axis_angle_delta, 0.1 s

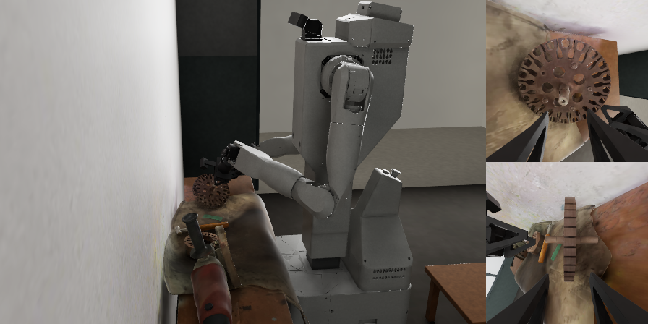R 393 -277 95, 66 69 -29, 26 -58 -77, 47. L 449 -146 131, 31 -57 -76, -10 -82 56, 45. Camera 547 1797 919, -10 -93 -34, -99 11 0

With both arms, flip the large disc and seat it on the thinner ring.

right position: 0.1 0.2 -0.2; rotation: 0.80 0.49 -0.35 0.5; gripper: 4.8
left position: 0.1 0.0 0.0; rotation: 0.89 -0.42 -0.18 0.3; gripper: 4.6
